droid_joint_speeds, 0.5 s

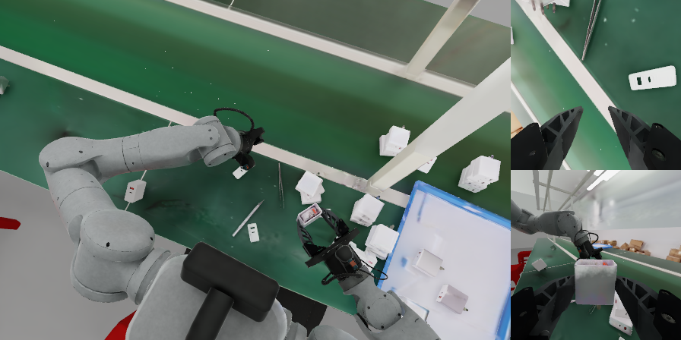R joints -71 1 13 -131 43 -38 0, 264 -86 170, 50 87 -7, 87 -50 0, 55. L joints 54 -31 -33 -119 37 18 -63, 413 152 55, 44 -18 -88, -70 55 -47, 39. Camera 79 -28 1014, 26 14 -95, 46 -89 0

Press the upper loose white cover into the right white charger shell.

[0.00, 0.00, 0.00, 0.00, 0.00, 0.00, 0.00, 0.81, -0.31, -0.14, 0.17, 0.13, 0.01, -1.13, -0.47, 0.49]
